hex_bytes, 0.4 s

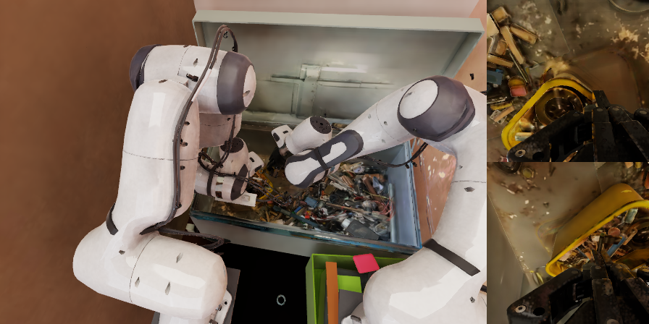R 1 953 541, -47 88 8, -21 -3 -98, 4. L -93 993 459, 0 100 0, -98 0 19, 0. Camera 1076, -8 85 52, 100 9 0

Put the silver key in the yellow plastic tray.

71593B9105FE811538FF6800800800800800800FFE
